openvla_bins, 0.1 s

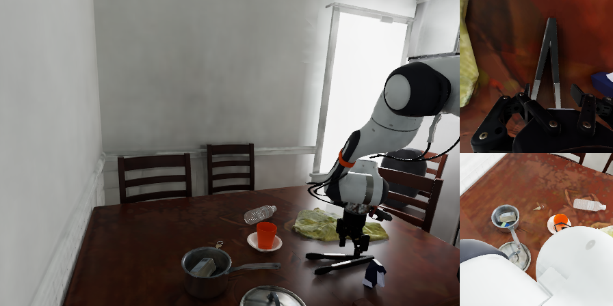R 438 363 974, -5 98 21, 23 21 -95, 75. Camera 602, 5 -97 -22

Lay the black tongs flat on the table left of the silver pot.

128 131 128 128 128 128 221
